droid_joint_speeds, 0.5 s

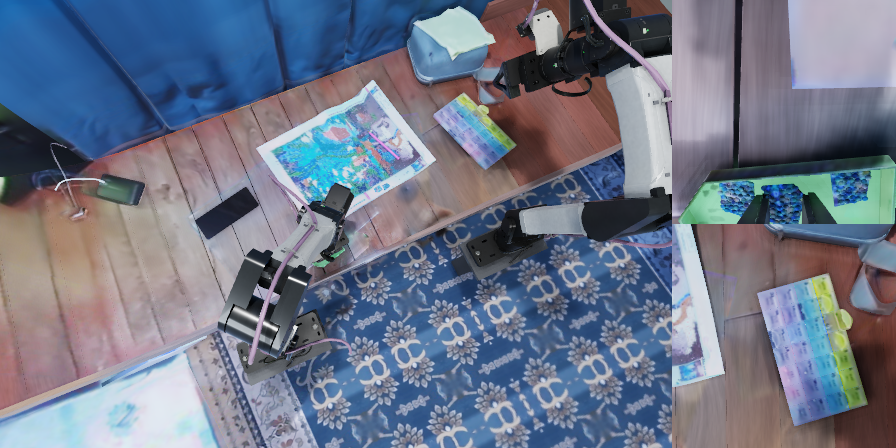R joints -13 75 92 -78 -5 -10, 282 -359 313, 49 -2 -87, -3 -100 1, 90. L joints -48 96 48 -44 0 -55, 167 125 21, -2 2 -100, 12 -99 -2, 12. Camera -13 179 931, 24 -11 -96, -40 -92 1

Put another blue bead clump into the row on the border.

[0.00, 0.00, 0.00, 0.00, 0.00, 0.00, 0.00, -0.11, 0.43, 0.69, -0.24, -0.01, 0.91, 0.92]
